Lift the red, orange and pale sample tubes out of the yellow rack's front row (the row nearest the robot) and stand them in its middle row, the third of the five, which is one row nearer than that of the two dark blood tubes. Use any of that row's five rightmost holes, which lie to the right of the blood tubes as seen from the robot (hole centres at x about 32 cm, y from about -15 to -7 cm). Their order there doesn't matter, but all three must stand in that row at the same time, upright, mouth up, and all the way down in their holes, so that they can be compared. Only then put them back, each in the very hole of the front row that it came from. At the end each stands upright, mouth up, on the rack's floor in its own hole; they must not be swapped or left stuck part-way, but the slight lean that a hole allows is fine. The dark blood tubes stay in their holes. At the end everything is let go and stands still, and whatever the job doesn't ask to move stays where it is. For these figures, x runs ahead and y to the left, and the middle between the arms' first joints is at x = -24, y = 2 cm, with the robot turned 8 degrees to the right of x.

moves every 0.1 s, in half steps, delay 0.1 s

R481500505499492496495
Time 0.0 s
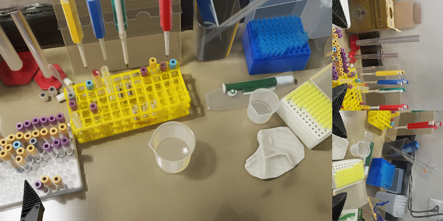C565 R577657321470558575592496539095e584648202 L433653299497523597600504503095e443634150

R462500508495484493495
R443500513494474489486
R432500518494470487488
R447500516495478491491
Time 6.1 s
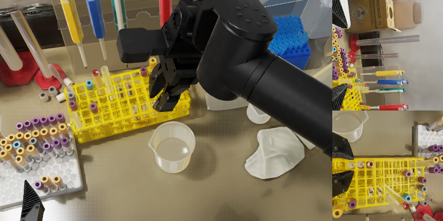C565 R493690343467594491475500597022e567618284 L433653299497523597600504503095e443634150

hold
R505500505
R503500505
R504500503
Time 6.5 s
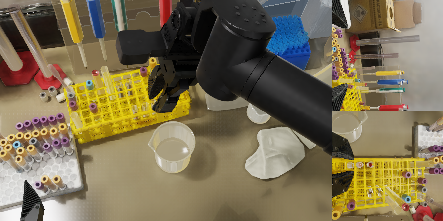C565 R492690343467594491475500597022e567617284 L433653299497523597600504503095e443634150

hold
hold
hold
hold
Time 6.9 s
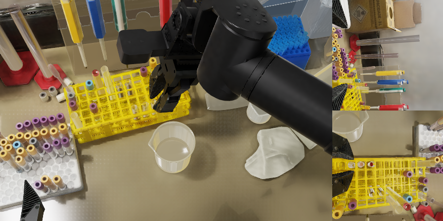C565 R493690343467594492475500597022e567617284 L433653299497523597600504503095e443634150

R500500500500500502486
R500500500500500502486
R500500498500500500489
R498498498
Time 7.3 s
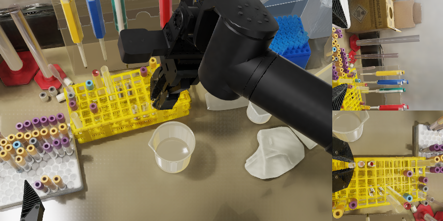C565 R493690343467594492475500597011e568617284 L433653299497523597600504503095e443634150

R498486502
R497474504
R497456506500500500504
R497444506
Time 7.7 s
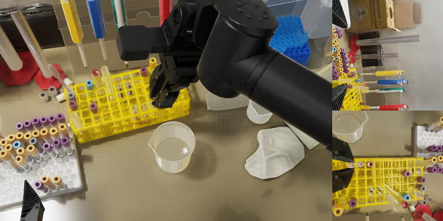C565 R493687343467594491475501597011e568616285 L433653299497523597600504503095e443634150

R497438506
R497436506
R505442509
R512446514
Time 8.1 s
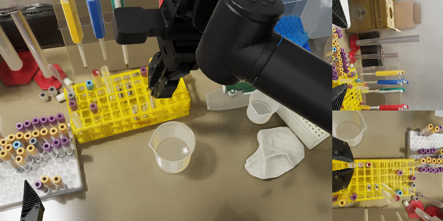C565 R492676343467594491475501597011e569612286 L433653299497523597600504503095e443634150

R512468512
R505486507
hold
hold
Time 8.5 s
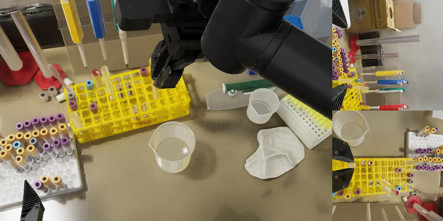C565 R494671345467594491475500597011e570610288 L433653299497523597600504503095e443634150

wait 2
R519492523
R540486545
R538486542
R536496542
R539506547
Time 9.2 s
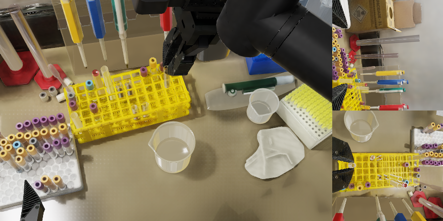C565 R500669351467594491475500597011e571607289 L433653299497523597600504503095e443634150

R533518535
R513524518
R499532504
R500540498
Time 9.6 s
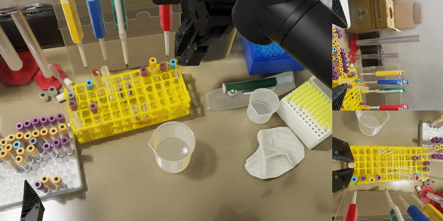C565 R505673357467594492475500597011e570606289 L433653299497523597600504503095e443634150

R499550496
R499552496
R499546496
R499536496
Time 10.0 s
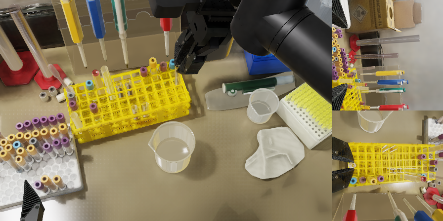C565 R505681357467594492475500597011e568609288 L433653299497523597600504503095e443634150

R499530496
R500526498
R500522498
R500518498
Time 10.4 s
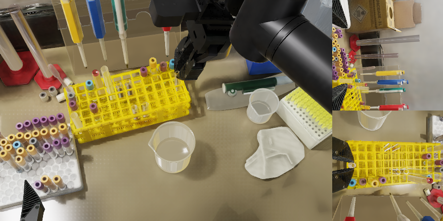C565 R505686357467594491475500597011e566610288 L433653299497523597600504503095e443634150

R498516498
R498516498
R498516498
R500516498
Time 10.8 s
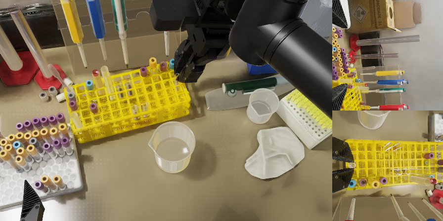C565 R505689357467594491475500597011e565611288 L433653299497523597600504503095e443634150

R500512498
R500508498
R498504498
hold
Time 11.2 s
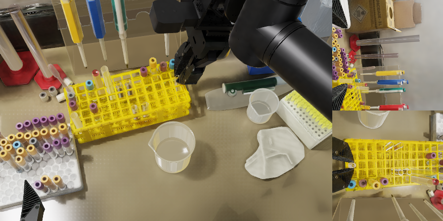C565 R505690357467594491475500597011e565611288 L433653299497523597600504503095e443634150

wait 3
R500502500500500500514
R500500500500500500511
R500484500500500500508
R498466502
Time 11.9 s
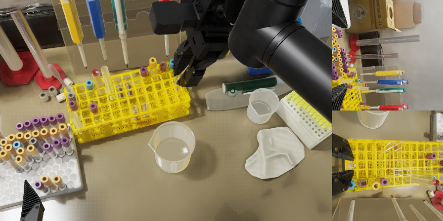C565 R505690357467594491475500597020e565611287 L433653299497523597600504503095e443634150

R483460489
R469460477
R454476460
R450492454
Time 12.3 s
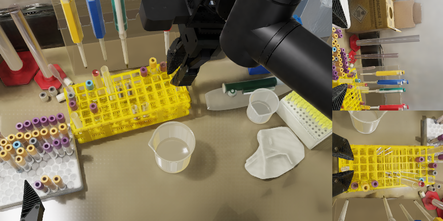C565 R500684353467594492476500597021e567611287 L433653299497523597600504503095e443634150

R456498457
R463506464
R470512473
R473514476
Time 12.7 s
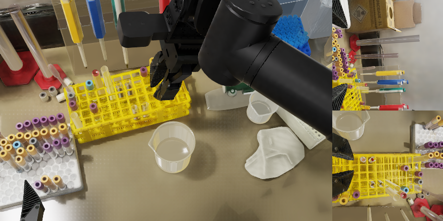C565 R492684345467594492476500597021e567614286 L433653299497523597600504503095e443634150

R479510481
R486506488
R495508495
R498512500
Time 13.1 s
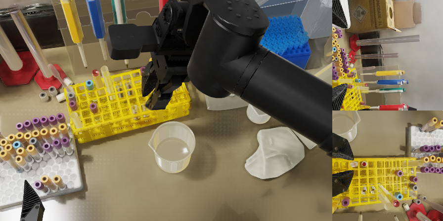C565 R489686342467594491475500597021e565616285 L433653299497523597600504503095e443634150

R500514500
R498512500e501494504
R498510500e501492504
R503506505
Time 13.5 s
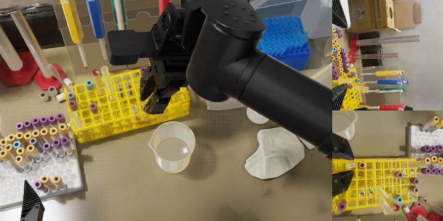C565 R488689341467594491475500597021e565616285 L433653299497523597600504503095e443634150

R503506505
R502504502
hold
hold
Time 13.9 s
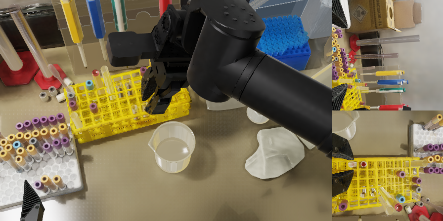C565 R489690342467594492475500597021e565616285 L433653299497523597600504503095e443634150

hold
R500500500500500500487
R500498500500500500487
R500498500500500500490
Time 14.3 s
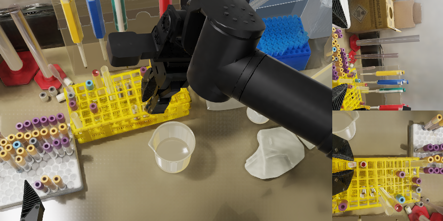C565 R488690342467594491475500597015e565616285 L433653299497523597600504503095e443634150

R500496500
R499484504
R497472506
R497454508502500500504
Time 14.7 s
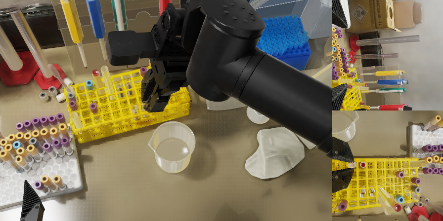C565 R488689342467594491475501597011e565615285 L433653299497523597600504503095e443634150

R499444506
R499438506
R501438506
R507442509
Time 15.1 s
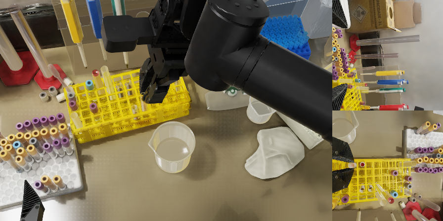C565 R488679342467594491475500597011e566612287 L433653299497523597600504503095e443634150

R514446514
R512466512
R505484509
R502496502
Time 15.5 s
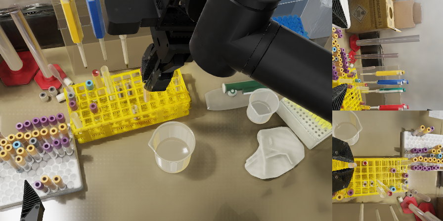C565 R490671343467594492475500597011e568608288 L433653299497523597600504503095e443634150

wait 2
R521492523
R540486545
R538486542
R536496540
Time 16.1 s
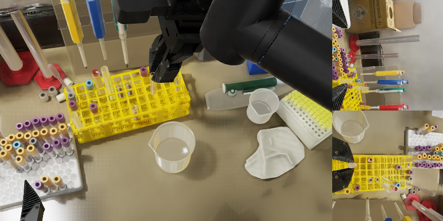C565 R494670348467594492475500597011e569607289 L433653299497523597600504503095e443634150

R540506545
R535518536
R517526519
R501532504
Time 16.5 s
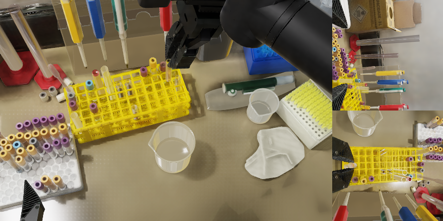C565 R501671356467594492475499597011e569605290 L433653299497523597600504503095e443634150

R498538498
R499548496
R501552496
R501546496
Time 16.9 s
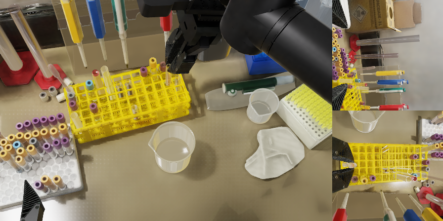C565 R501679356467594492475499597011e567607289 L433653299497523597600504503095e443634150

R501538496
R498530498
R500526498
R500522498
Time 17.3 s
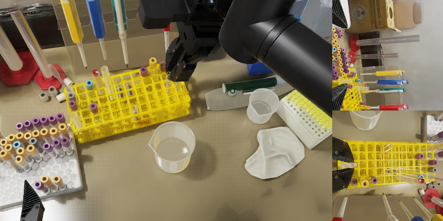C565 R501685356467594492475499597011e565609288 L433653299497523597600504503095e443634150

R500520498
R501516496
R501516496
R500516498
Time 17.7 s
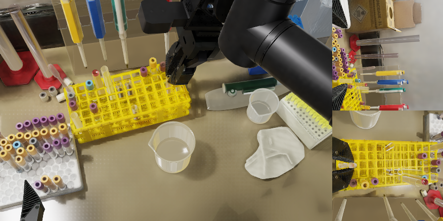C565 R501688356467594492475500597011e564610288 L433653299497523597600504503095e443634150

R500516498
R498510498
R500506498
R500504500
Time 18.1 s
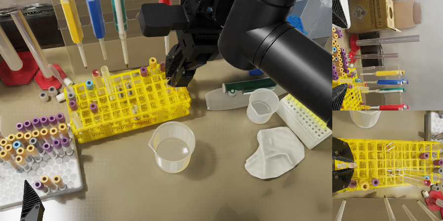C565 R501690356467594492475500597011e563611288 L433653299497523597600504503095e443634150

R500504500
hold
hold
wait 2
R500500500500500500514
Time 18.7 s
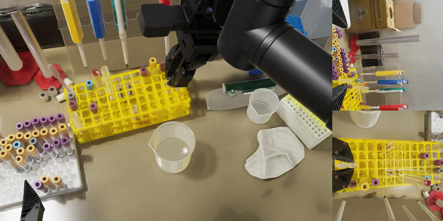C565 R500690356467594492475500597011e563611288 L433653299497523597600504503095e443634150

R500500500500500500511
R500482500500500500508
R500466502
R483460489
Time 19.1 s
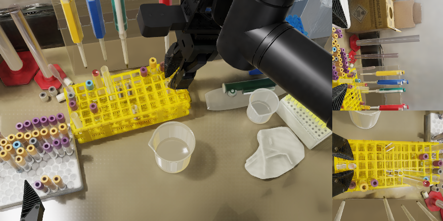C565 R500689355467594491475500597021e563611288 L433653299497523597600504503095e443634150

R466460474
R450476458
R448492454
R452500454
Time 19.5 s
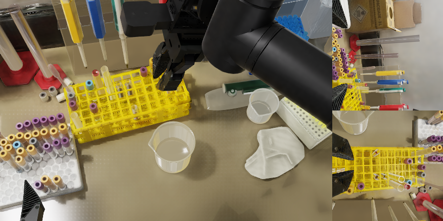C565 R493683350467594492476499597021e565611288 L433653299497523597600504503095e443634150

R457508461
R468512469
R476514474
R479510481
